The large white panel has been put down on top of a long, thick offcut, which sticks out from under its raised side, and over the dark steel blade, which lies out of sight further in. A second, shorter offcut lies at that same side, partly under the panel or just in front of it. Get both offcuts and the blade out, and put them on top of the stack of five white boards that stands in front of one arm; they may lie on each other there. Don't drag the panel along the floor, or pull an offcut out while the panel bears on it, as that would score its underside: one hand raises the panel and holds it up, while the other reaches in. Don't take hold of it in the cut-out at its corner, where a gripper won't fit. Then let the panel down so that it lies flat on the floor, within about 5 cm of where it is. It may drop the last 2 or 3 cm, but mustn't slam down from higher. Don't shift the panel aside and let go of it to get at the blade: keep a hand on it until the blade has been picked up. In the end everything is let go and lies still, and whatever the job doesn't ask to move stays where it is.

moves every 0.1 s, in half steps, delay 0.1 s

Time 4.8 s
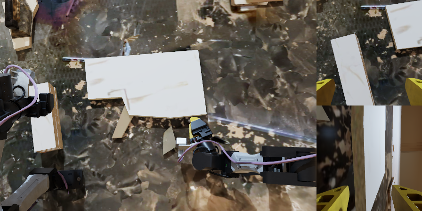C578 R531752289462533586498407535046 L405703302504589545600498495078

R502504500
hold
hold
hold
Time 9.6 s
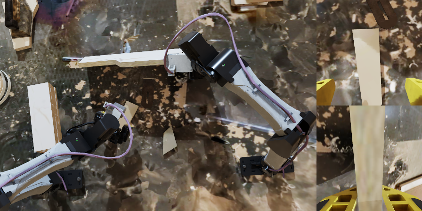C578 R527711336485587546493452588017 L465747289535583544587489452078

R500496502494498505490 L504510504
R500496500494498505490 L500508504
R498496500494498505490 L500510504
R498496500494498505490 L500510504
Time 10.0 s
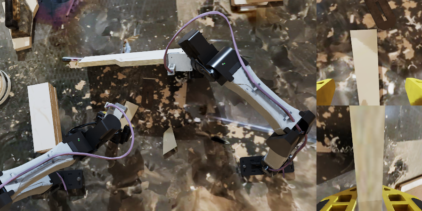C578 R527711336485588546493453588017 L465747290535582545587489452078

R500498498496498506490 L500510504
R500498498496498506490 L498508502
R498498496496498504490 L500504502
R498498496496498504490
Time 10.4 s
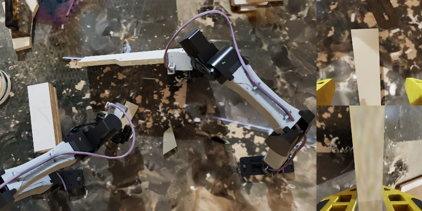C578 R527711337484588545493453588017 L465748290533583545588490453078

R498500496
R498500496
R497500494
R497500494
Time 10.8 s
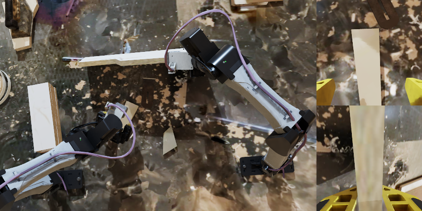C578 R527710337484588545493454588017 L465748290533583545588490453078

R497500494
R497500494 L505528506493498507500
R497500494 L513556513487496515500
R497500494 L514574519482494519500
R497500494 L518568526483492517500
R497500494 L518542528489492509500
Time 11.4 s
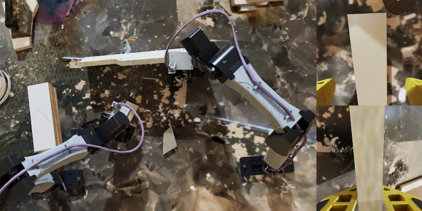C578 R527710337484588545493454588017 L466762291521591536589497455078

R497500494 L518528526494494505500
R498500496 L510518521496494504500
R498500496 L506514519496496504500
R496500496 L503512514496496504500
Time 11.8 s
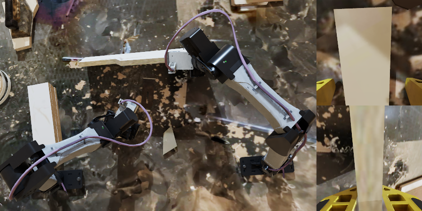C578 R528710337484588545493454588017 L468767292517593534590499457078

R496500496 L501512512496496504500
R498500496 L498512506496496504460
R498500496 L494510503496498504460
R498500496 L490512499496498504460
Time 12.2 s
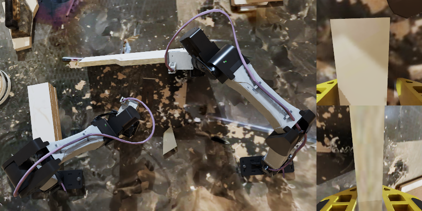C578 R528710337484588545493454588017 L469767294518592535591499457045

R496500496 L490512497494498503460
R496500496 L490512497494498503460
R496500496 L490512497494498503460
R496500496 L478474496496496504490
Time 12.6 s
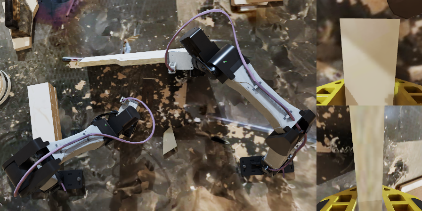C578 R528710337484588545493454588017 L469767294518592535591499458044

R496498496 L468438495496496502490
R496500496 L445424491496490502490
R496498498 L431414490498488498490
R496500498 L430416492502486494490
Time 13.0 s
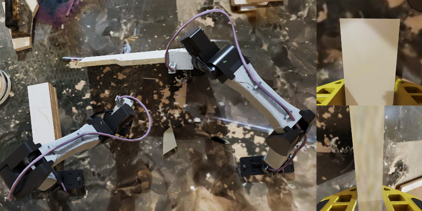C578 R528710337484588545493454588017 L462760295513593533593500463044

R496498498 L419436485500484496490
R496498498 L411454479496484500490
R496500498 L409460478496484500490
L413458479498484498490
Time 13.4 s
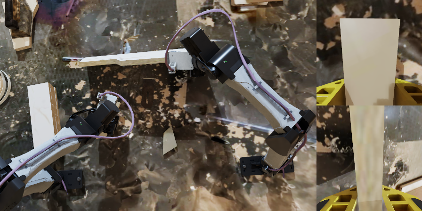C578 R528710337483588544493454589017 L449752294511593535596499473044

L415454479498484498490
L418452477500484498490
L418454477500484498490
L416458473498486500490
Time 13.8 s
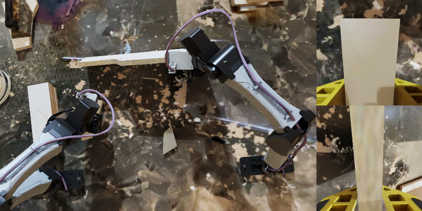C578 R528710337483588544493454589017 L436746293507593536599498487044

L416462473498486500490
L416466471498486500490
L416468469500486500490
L416470467500488500490
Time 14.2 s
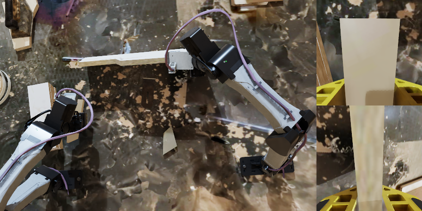C578 R528710337483588544493454589017 L421740292502593537600497500044

L417478465500488502490
L419484465500490502490
L423490465500492502490
L452492472
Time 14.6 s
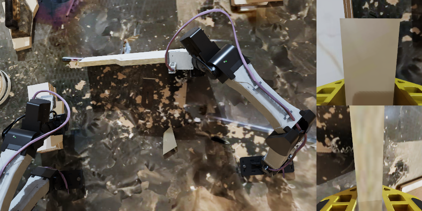C578 R528710337483588544493454589017 L405738288496593536599499515044

L464504477502504500490
L472512480504506500490
L467516481504504498490
L473510492508504501490
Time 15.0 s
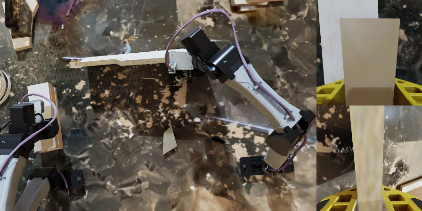C578 R528710337483588544493454589017 L398741284494594532598500519044

L482502500512506501490
L488500505512508501490
L489496507512506499490
L493494507512506499490
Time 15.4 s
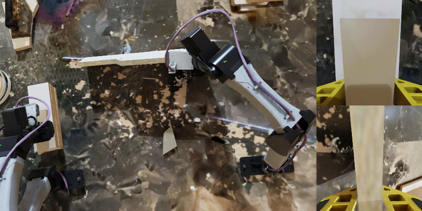C578 R528710337483588544493454589017 L393743282493595532598500521044

L499498508512508499490
L503502508512508501490
L503504508512508501490
L503502510512506501490
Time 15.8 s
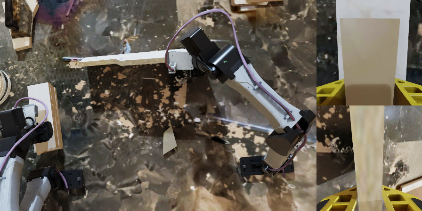C578 R528710337483588544493454589017 L393745282493594532598500520044

L503498510512506501490
L503496506510506499490
L506496504508506499490
L506496502508506499490
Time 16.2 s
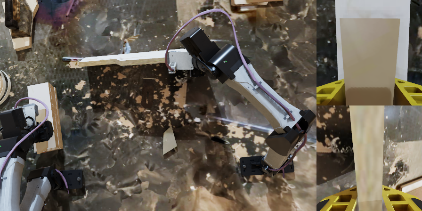C578 R528710337483588544493454589017 L392745283494594534598499520044

L506496502506506501490
L506496502506506501490
L506494501506504501490
L506494502
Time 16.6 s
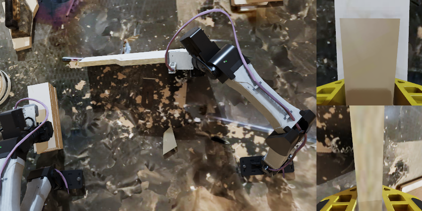C578 R528710337483588544493454589017 L393745283494593535598499519044

L504494502
L502496504
L500498502
hold
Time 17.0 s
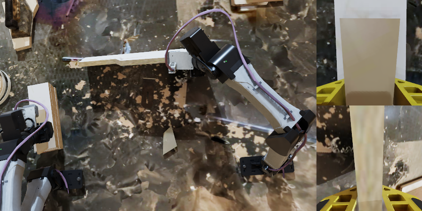C578 R528710337483588544493454589017 L393745283494593537598499518044

L500498502500500500524
L500498502500500500524
L500498502500500500522
hold
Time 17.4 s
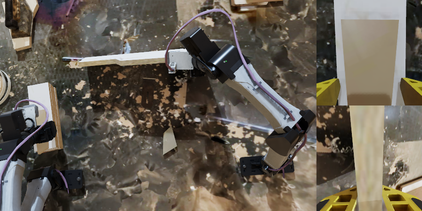C578 R528710337483588544493454589017 L393745283494593537598499518067

hold
hold
L500484502512500501500
L500470504522500504500
L532434501518502502516
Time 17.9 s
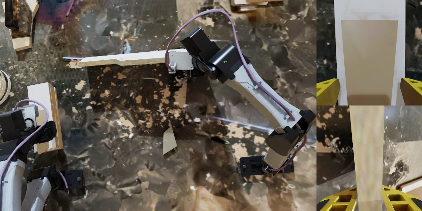C578 R528710337483588544493454589017 L393743284493591541598499518067

L565412495508502499516
L583426491496500498508
L574452482492490497500
L560488473484482499500
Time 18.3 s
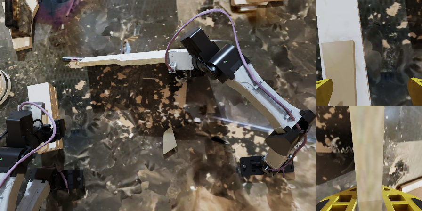C578 R528710337483588544493454589017 L409729286502587549600495505083

L554502472484480501500
L558500483488480501500
L559498489494480501500
L559502491496480502500
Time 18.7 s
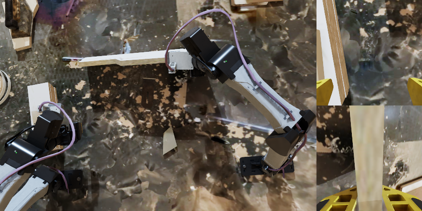C578 R528710337483588544493454589017 L423730282503592540600495503083

L561504493498480500500
L561506495500482500500
L564508499502482500500
L568508504504484500500
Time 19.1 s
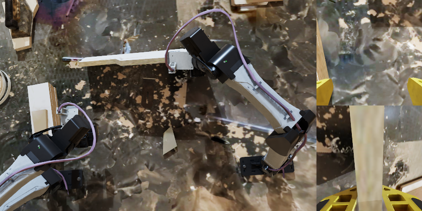C578 R527710337483588544493454589017 L437733279503593536600495504083

L570508506504486498500
L572508506506486499500
L574508506506488499500
L576510504508488499500
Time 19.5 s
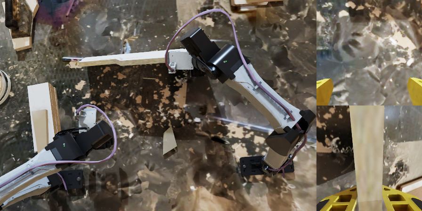C578 R527710337483588544493454589017 L451736277504594534600494504083

L576510504508488499500
L574512502508488499500
L574512504508490499500
L574512502508490499500
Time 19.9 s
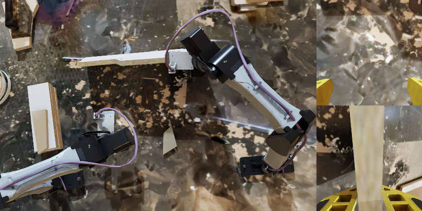C578 R527710337483588544493454589017 L463739275506594534600492504083

L574512500508490499500
L574512500508492501500
L574512498508492501500
L572512498508492501500
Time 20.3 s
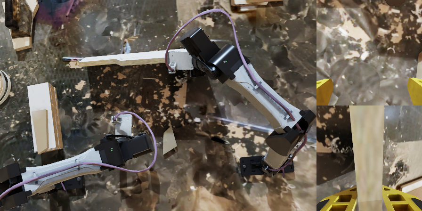C578 R527710337483588544493454589017 L480742273509593535599489504083

L570514498508492501500
L571514496508494501500
L571516496508494501500
L569518496508494501500
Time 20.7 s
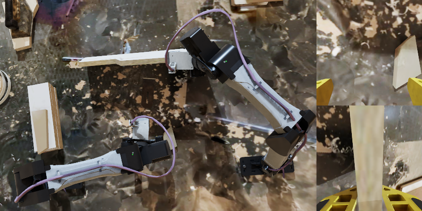C578 R527710337483588544493454589017 L494744270512593535599486503083

L562518497508494503500
L552518500508494503500
L540516503508494505500
L528514504507494507500
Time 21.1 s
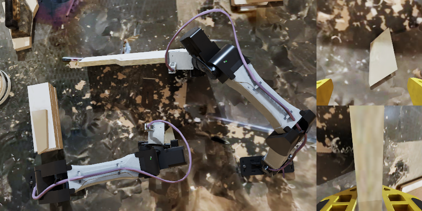C578 R527710337483588544493454589017 L504746268515592535599483503083

L522514506507494507500
L513514507507494509500
L499514508507494511500
L495514510507494511500
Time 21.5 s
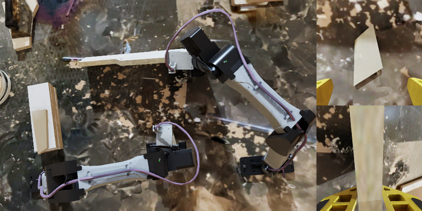C578 R527710337483588544494454589017 L510746267517592535598481503083

L493514507507496511500
L497514508507496511500
L499516508507496511500
L499516508507496511500
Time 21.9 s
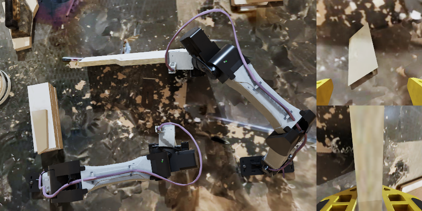C578 R527710337483588544494454589017 L513747266518592535598480503083

L493516509507496513500
L487514511507494513500
L483512511507494513500
L481512510507494513500
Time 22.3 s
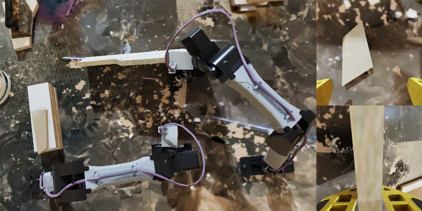C578 R527710337483588544494454589017 L514747266518592535598480503083

L481512510507496513500
L481512510507496513500
L483512511507496511500
L487508507505498506500
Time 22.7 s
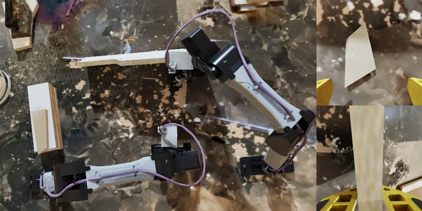C578 R527710337483588544494454589017 L512748267514592537599484504083

L494502503
hold
hold
hold
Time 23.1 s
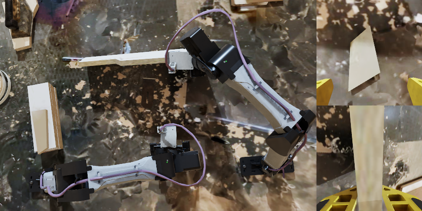C578 R527710337483588544494454589017 L512749268512591539599485504083

hold
L497528508498496506500
L495556516497494514500
L494578524497492518500
L496586526496492520500
L496564528497492514500
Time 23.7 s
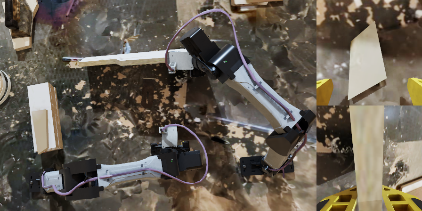C578 R527710337483588544494454589017 L511760269503592538600494506083

L500542526497492508500
L502524520498494504500
L505518516
L501520512498496502500
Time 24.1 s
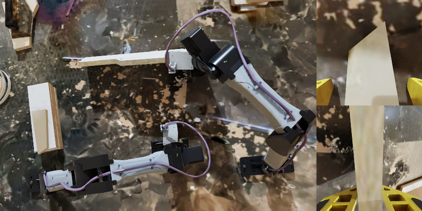C578 R527710337483588544494454589017 L511765271499593537600498508083

L499522510498496504500
L501516508498496502460
L501512508498496502460
L497514508498496502460
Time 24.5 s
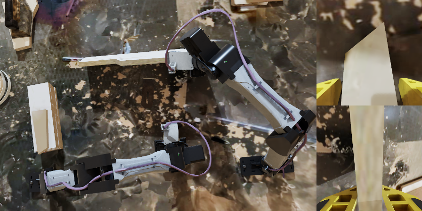C578 R527710337483588544494454589017 L511766271498593538600499509053

L498514506498498502460
L498514506498498502460
L496514506498498502460
L481480514
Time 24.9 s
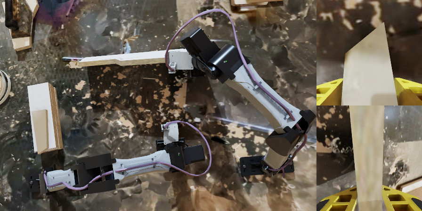C578 R527710337483588544494454589017 L511766272498593538600499509052

L464446521
L439436531
L421426532
L419420529498506498490
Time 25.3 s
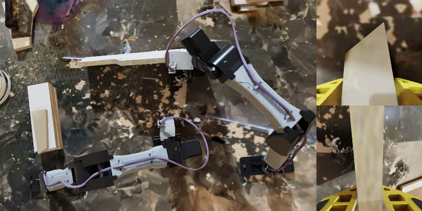C578 R527710337483588544494454589017 L501764277492593537599503513052

L427424528499508494490
L430434526499510492490
L430446524499510492490
L432452524497508492490
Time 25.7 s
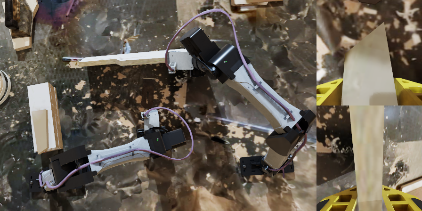C578 R527710337483588544494454589017 L489758282491593536599505512052

L434452525497508490490
L434454523499508490490
L430454520499506490490
L432456518499506490490
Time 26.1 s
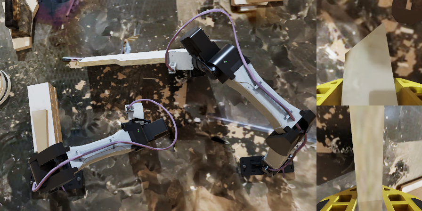C578 R527710337483588544494454589017 L474755287489594534599507513052

L432458518499506490490
L430460516499504492490
L428460516497502492490
L429462514497502492490
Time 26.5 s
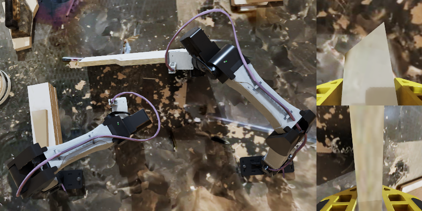C578 R527710337483588544494454589017 L462752291489594532599507516052

L424462516497502494490
L423464514497502494490
L423466514497502494490
L424466518499502494490
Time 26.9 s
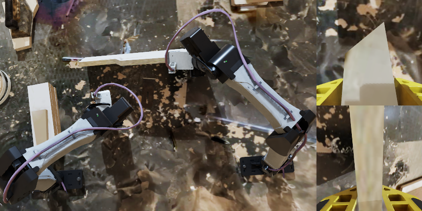C578 R527710337483588544494454589017 L449748296488595529598506521052

L426466520498502496490
L430466524498502496490
L431468528500504496490
L433468533501506494490
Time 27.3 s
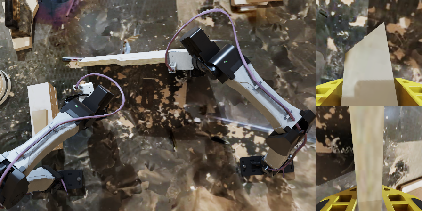C578 R527710337483588544494454589017 L434746302485595526596508527052

L439464537503508492490
L442460541507510493490
L448456550509512491490
L453450558513514489490
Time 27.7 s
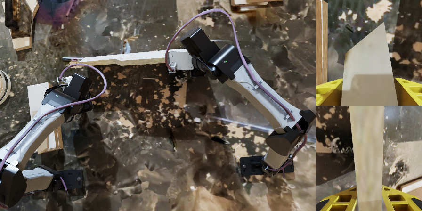C578 R527710337483588544494454589017 L422745307484596523595509529052

L451448562515514489490
L451454560515516491490
L451458562515518491490
L447464558517520493490
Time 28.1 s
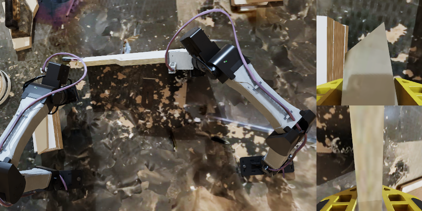C578 R527710337483588544494454589017 L410741315486596525596506529052

L441466553517520493490
L440468547519520494490
L442474527519520494490
L447482512521520494490
